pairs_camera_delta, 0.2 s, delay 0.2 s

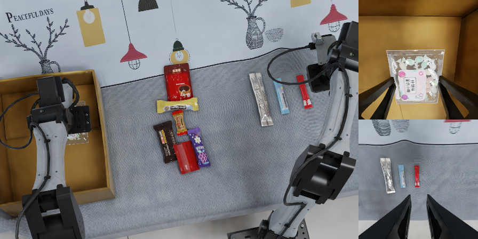R 356 -100 1330, -3 7 100, 98 -19 4, 32. L -291 6 1397, -3 3 100, 99 -11 3, 81. Camera 1419, 0 -23 -97

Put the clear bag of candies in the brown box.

R: position x=+0 y=+0 z=+0 | L: position x=-5 y=-2 z=-1 rotation rx=+0.7 ry=-0.2 rz=-1.0 grip=-3
